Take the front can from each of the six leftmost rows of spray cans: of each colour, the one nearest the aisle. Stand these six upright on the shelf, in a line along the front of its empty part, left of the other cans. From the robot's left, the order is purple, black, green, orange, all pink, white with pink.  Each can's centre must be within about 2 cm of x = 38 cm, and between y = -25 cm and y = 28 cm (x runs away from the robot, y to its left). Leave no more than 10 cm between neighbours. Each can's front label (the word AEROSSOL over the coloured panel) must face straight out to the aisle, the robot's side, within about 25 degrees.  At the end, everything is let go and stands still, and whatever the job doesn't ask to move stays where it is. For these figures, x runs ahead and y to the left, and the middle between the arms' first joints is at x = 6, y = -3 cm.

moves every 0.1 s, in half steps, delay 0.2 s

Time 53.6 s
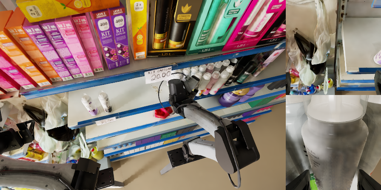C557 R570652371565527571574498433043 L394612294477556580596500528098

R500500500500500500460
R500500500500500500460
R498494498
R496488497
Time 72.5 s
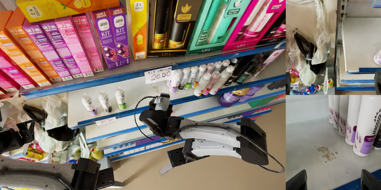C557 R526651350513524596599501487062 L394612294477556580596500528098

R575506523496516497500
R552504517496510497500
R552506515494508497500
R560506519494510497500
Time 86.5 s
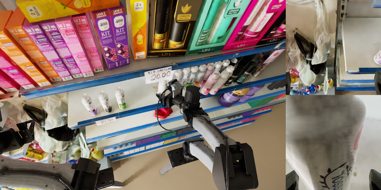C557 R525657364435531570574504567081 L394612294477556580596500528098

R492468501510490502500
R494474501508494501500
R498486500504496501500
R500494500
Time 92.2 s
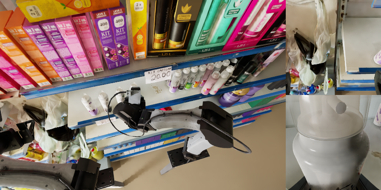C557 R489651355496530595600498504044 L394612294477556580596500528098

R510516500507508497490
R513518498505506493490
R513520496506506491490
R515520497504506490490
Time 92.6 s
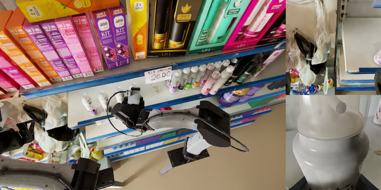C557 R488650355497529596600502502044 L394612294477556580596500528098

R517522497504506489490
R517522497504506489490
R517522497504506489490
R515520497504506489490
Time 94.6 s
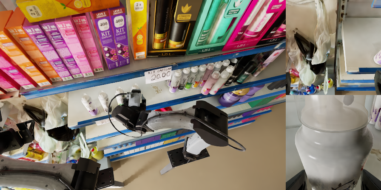C557 R491653354502526596600498498062 L394612294477556580596500528098

R500498443500480500500
R507494426500474502500
R535492441501482504500
R563496464502492502500
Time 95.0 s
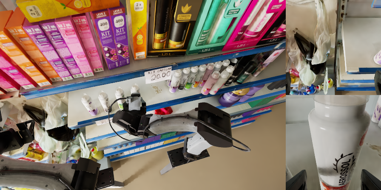C557 R490654348495526596600497506062 L394612294477556580596500528098

R564500485
R567498502502506500500
R573498515502512500500
R587500524502518500500
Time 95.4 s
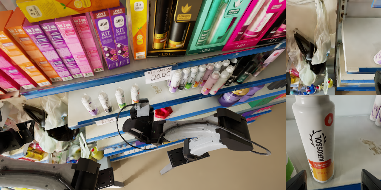C557 R498653342488526596599499513062 L394612294477556580596500528098

R567500522502514498500
R567500524502516498500
R574502527503520496500
R586502531502524498500
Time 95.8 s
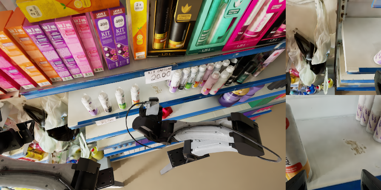C557 R509653344494525597600500506062 L394612294477556580596500528098

R565500524500518498500
R565502524500518498500
R573504525499520496500
R584506529499522496500
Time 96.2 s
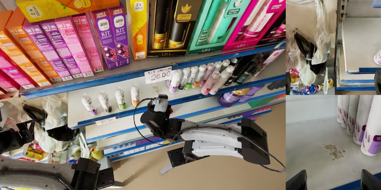C557 R522652349506524597600500494062 L394612294477556580596500528098

R559504521498516498500
R559506521497516495500
R567506522496518497500
R581504526498522498500
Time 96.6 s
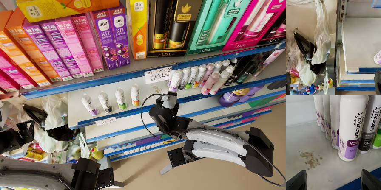C557 R534652353518524595598500481062 L394612294477556580596500528098

R558504518498514498500
R558508518495514495500
R566508520494518497500
R577506522496522499500
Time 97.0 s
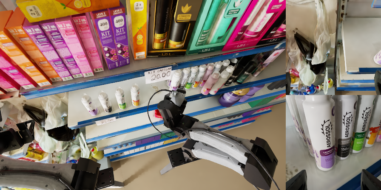C557 R545652356530524593595500470062 L394612294477556580596500528098

R552506515496512499500
R552506515496512499500
R562506519496514499500
R578506520496520499500
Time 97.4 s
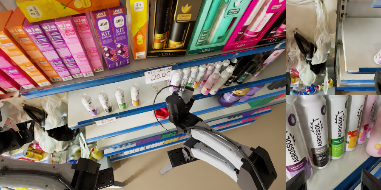C557 R557652359541524588591500457062 L394612294477556580596500528098

R550508515494512497500
R544510514494508499500
R546508514494510499500
R550506515496512499500
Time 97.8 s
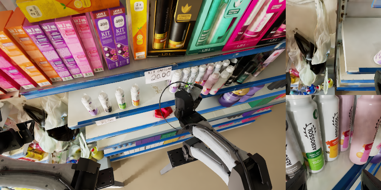C557 R569651361552524582584501446062 L394612294477556580596500528098

R540504513496508499500
R534502512498506500500
R522498512
R518498511500502502500
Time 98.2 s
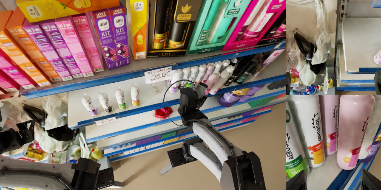C557 R577653363558526577580499440062 L394612294477556580596500528098

R516498511
R516494511502502502500
R516490511502502500500
R516490511502504500500
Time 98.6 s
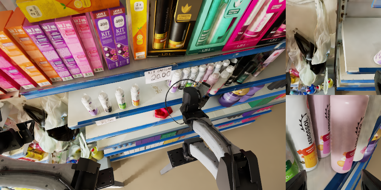C557 R580654363560527575578498438062 L394612294477556580596500528098

R516488511
R510486510
R506484509
R502484511
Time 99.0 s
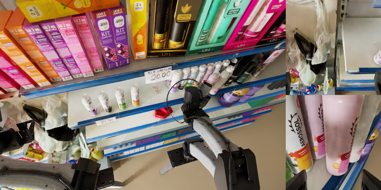C557 R583655364562528573576497436062 L394612294477556580596500528098

R502484511
R502484511
R503484509
R501484508
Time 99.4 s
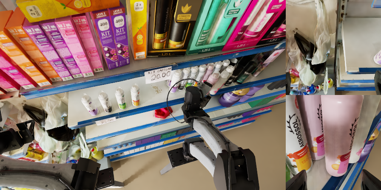C557 R583654364562528573577497436062 L394612294477556580596500528098

R499486506
R499490504
R500496502
hold
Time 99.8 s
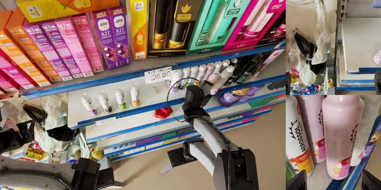C557 R583653365562527574577498436062 L394612294477556580596500528098

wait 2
R514500511500508500500
R529500521500514500500
R536500525500516500500
R533502520498516500500
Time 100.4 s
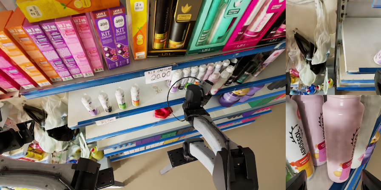C557 R584652366563526573576499435062 L394612294477556580596500528098

R527502517500512500500
R519500509500508500500
R517502507500508500500
R515500507500508500500
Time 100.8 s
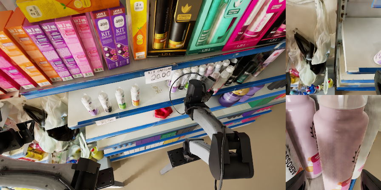C557 R589653370568527568571499430062 L394612294477556580596500528098

R515502509500508500500
R511502504500506500500
R513500504500506500500
R515500505500508500500
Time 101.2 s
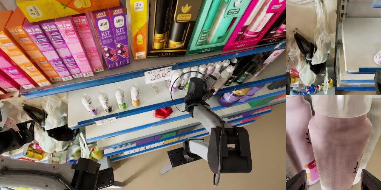C557 R591653372570527566569498428062 L394612294477556580596500528098

R515500507502508500500
R510502502
R507502497
R505502497
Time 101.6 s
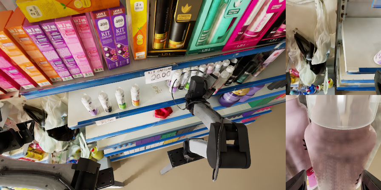C557 R593653374571527565568498427062 L394612294477556580596500528098

R505500497
R505502497
R503500496
R503500496
hold
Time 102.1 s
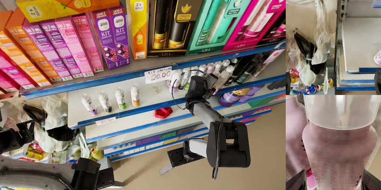C557 R593653374572527564567498426062 L394612294477556580596500528098

hold
hold
hold
R498500500498498500460
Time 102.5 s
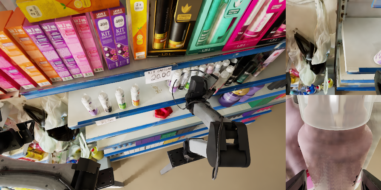C557 R594653373572527564566499425062 L394612294477556580596500528098

R498500500498498500460
R498500500498498500460
R498500500500498500460
R498500500500498500460
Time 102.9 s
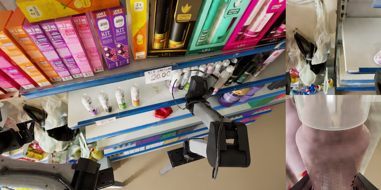C557 R594653373573527563566499425044 L394612294477556580596500528098

R498494500
R496488499
R494482501
R489476502
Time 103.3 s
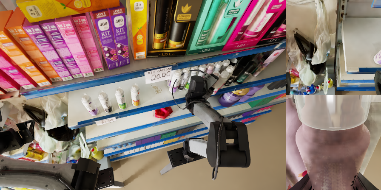C557 R594653373573527563566498425044 L394612294477556580596500528098

R483476495
R473476489506498501490
R459476481508496501490
R451478477510496500490
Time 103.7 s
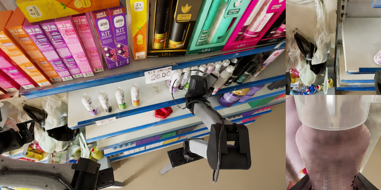C557 R592652372572529563567496426044 L394612294477556580596500528098

R437482475510498500490
R430494471506500499490
R436496472506502501490
R438488469512508502490
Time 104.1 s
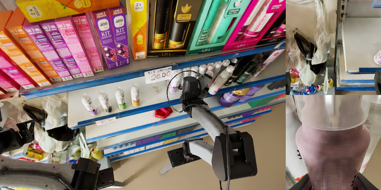C557 R580651370566530569573495432044 L394612294477556580596500528098

R437476467516512503490
R456476476518512503490
R467476482522516504490
R469480482520518503490
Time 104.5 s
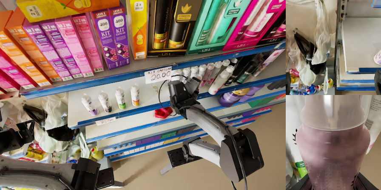C557 R569652365565532569574491434044 L394612294477556580596500528098

R447480480520512503490
R432476484525510506490
R445476490529508509490
R447478501536504514490
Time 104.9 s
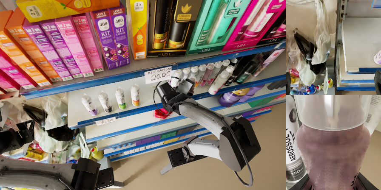C557 R561652361568533566573485433044 L394612294477556580596500528098

R451480503532500512490
R451484503523496506490
R467486504520496503490
R473486505516496501490
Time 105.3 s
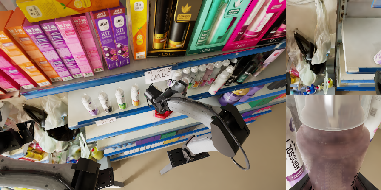C557 R552651360566532568574493433044 L394612294477556580596500528098

R476488508513496496490
R478488508511496494490
R483488507509496494490
R483486507509496494490
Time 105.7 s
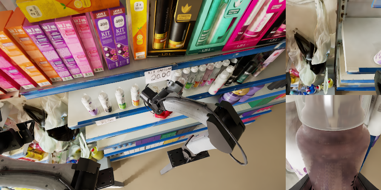C557 R548652361563531571575498434044 L394612294477556580596500528098

R482486509509496494490
R486492508509498494490
R491498505509498494490
R495502505509498494490
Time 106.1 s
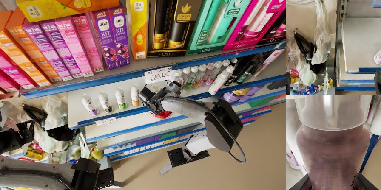C557 R545652361562531572576497435044 L394612294477556580596500528098

R497500504509498494490
R502500498506500491490
R505502495502500486490
R505502495502500486490
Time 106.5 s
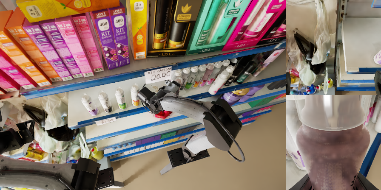C557 R544652362561531573576502436044 L394612294477556580596500528098

R505500497504498489490
R503500496504498490490
R505500495502498490490
R505500497501500492490
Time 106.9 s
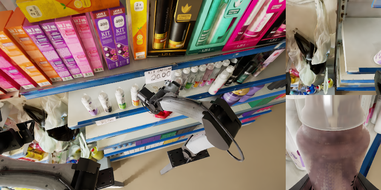C557 R544653362561529573576501436044 L394612294477556580596500528098

R504500499
R502500498
hold
hold
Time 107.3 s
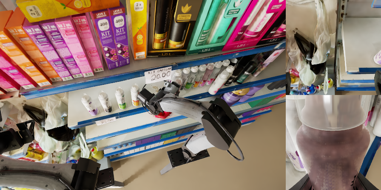C557 R544652362562527574577500436044 L394612294477556580596500528098

hold
hold
hold
R500500500500500502539
R500500500500500502539
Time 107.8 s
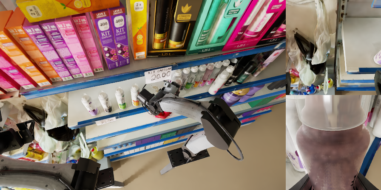C557 R544652362562526574577499436044 L394612294477556580596500528098

R500500500500500502531
hold
hold
hold
